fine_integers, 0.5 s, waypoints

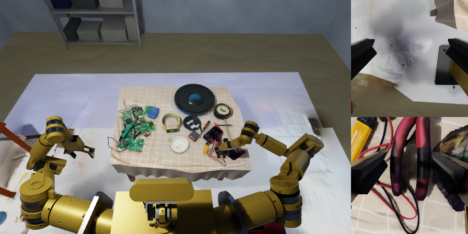R 438 -357 28, 31 10 -95, 15 -99 -6, 61. L 348 482 137, 0 0 -100, 0 -100 0, 91. Camera -143 -17 1248, 57 -3 -82, -2 -100 2
43803,-35684,2791,-30165,-2065,-4846,6063,34774,48158,13713,-31410,50,65,9100

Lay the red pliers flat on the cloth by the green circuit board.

43886,-35862,2529,-30203,-2012,-4866,704,34774,48157,13713,-31410,28,65,9100
